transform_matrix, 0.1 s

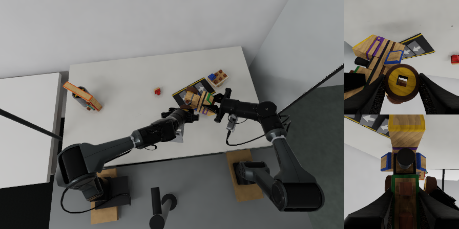R 276 -169 192, 46 75 -48, -88 47 -12, 31. L 251 -72 185, 56 -37 -74, 27 93 -26, 51. Camera -46 -5 908, 37 -2 -93, -9 -100 -2
right matrix: -0.138 -0.875 0.464 0.276 -0.474 0.469 0.745 -0.169 -0.870 -0.117 -0.479 0.192; gripper: 0.031
left matrix: -0.781 0.273 0.562 0.251 0.054 0.926 -0.375 -0.072 -0.623 -0.262 -0.737 0.185; gripper: 0.051

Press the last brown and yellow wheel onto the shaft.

right matrix: -0.149 -0.882 0.447 0.272 -0.478 0.460 0.748 -0.168 -0.866 -0.103 -0.490 0.188; gripper: 0.000
left matrix: -0.780 0.274 0.562 0.251 0.055 0.926 -0.375 -0.072 -0.623 -0.262 -0.737 0.185; gripper: 0.009
